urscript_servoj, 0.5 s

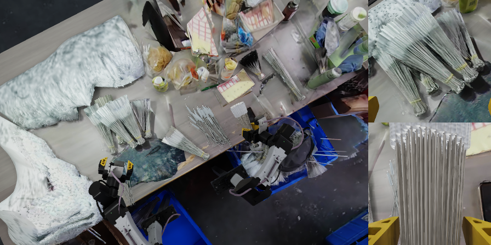R joints -68 85 67 -69 -49 -56, 215 -425 176, 72 26 -64, -1 -93 -38, 54. L joints 11 76 67 -31 33 43, 384 212 256, 74 -41 -54, -61 -75 -27, 94. Camera 286 -95 1341, 10 -5 -99, -49 -87 0
servoj([-1.1880, 1.4901, 1.1711, -1.1965, -0.8603, -0.9854]) # right
rq_move(109) # right
servoj([0.1892, 1.3329, 1.1704, -0.5346, 0.5832, 0.7452]) # left
rq_move(0) # left

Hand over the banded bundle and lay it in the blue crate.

servoj([-1.5793, 1.6724, 1.2929, -1.1482, -0.8606, -1.4856]) # right
rq_move(218) # right
servoj([0.2229, 1.3345, 1.4970, -1.1317, 0.2540, 0.3857]) # left
